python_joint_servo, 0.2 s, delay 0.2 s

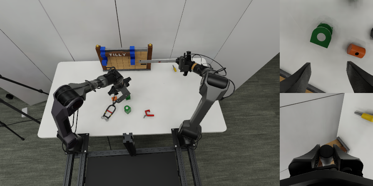R joints -26 115 -63 -84 -49 -27, 483 -347 152, 78 47 -42, -48 1 -88, 26. L joints -45 112 -76 10 50 95, 309 49 97, 22 -2 -98, -56 82 -14, 59. Camera -171 -48 936, 47 -2 -88, -5 -100 0
right.servo_j([-0.447, 2.005, -1.100, -1.460, -0.862, -0.467])
right.gripper.move(0.026)
left.servo_j([-0.783, 1.948, -1.319, 0.178, 0.865, 1.652])
left.gripper.move(0.059)

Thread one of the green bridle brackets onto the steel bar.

right.servo_j([-0.447, 2.005, -1.098, -1.460, -0.862, -0.467])
right.gripper.move(0.000)
left.servo_j([-0.928, 2.022, -1.389, 0.302, 0.941, 1.809])
left.gripper.move(0.060)
